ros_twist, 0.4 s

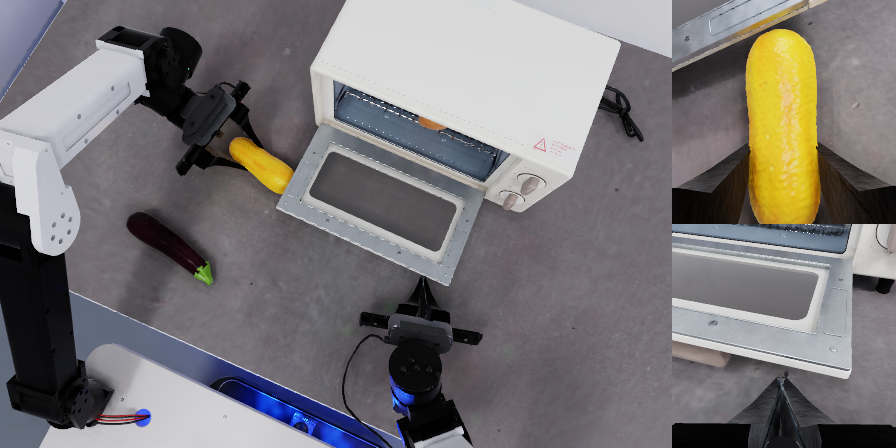R 355 -84 29, 88 21 -43, 24 -97 0, 0. L 440 253 28, 0 -67 -74, -93 27 -24, 41. Camera 231 1 759, 21 10 -97, 40 -92 -1

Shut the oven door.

right_twist: {linear: {x: 0.012, y: 0.000, z: 0.001}, angular: {x: 0.00, y: 0.00, z: 0.00}}
right_gripper: {position: 0.000}
left_twist: {linear: {x: 0.000, y: 0.000, z: 0.000}, angular: {x: 0.00, y: 0.00, z: 0.00}}
left_gripper: {position: 0.026}
